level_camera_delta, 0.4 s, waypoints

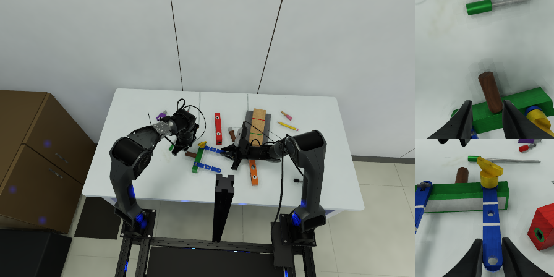R 65 968 482, -85 46 26, 30 1 95, 18. L -98 923 482, -2 100 0, 55 1 83, 27. Camera 1016, -1 87 49, 100 1 0

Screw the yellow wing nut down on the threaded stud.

R500500500500500500482 L519465509502563499499
